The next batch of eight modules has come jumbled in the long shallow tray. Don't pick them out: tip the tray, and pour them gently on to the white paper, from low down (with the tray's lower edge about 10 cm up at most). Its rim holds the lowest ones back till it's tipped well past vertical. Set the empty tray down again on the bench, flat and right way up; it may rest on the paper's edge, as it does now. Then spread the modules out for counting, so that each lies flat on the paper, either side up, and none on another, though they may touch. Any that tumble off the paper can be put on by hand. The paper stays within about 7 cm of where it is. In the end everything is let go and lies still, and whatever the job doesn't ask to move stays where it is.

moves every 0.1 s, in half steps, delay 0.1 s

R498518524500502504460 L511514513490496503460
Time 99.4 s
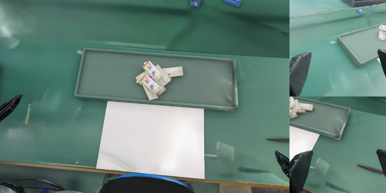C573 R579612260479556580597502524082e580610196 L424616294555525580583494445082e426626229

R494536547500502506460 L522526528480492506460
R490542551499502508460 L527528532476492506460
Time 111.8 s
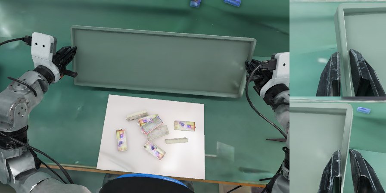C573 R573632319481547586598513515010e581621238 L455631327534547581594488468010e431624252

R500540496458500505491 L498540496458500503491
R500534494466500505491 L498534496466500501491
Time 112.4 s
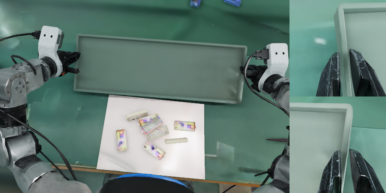C573 R573640318479568570598519511010e580614246 L455639327532569565594482472010e434617260

R498510500486500503491 L498510500484500499491e501472510
R498510502486498503491 L496512500486500499491e501472508
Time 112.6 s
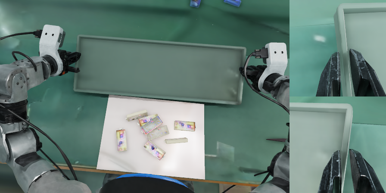C573 R572641318479571567598520509010e579613248 L455639327532572562594482473010e434615261

R498504502492498503491 L498508500492500499491
hold
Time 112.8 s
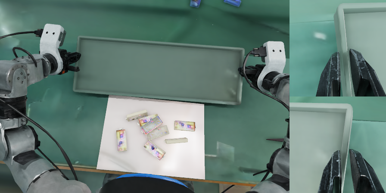C573 R572643318479574564597520509010e579612249 L455641327532575558594480473010e435614262

R498494500 L496494500
R498490502 L496490502
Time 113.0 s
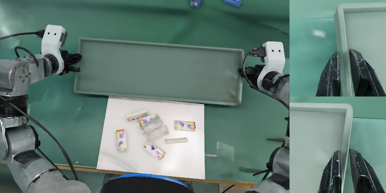C573 R573643318479575563597521509010e579612249 L455642327532575558594480473010e435613262

R498490502 L496488502
R498492502 L496490502
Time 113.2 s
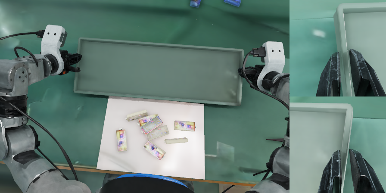C573 R572643318478574563597521509010e579612249 L455642327532575558594480473010e434613262

R500492502 L498492502
R500494502 L498494502
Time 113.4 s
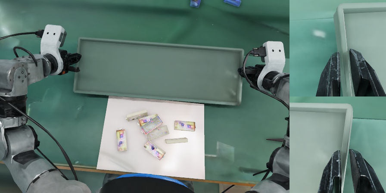C573 R572642318478574564597521509010e579612249 L454641327532575558594480473010e434613262

L498496502
hold
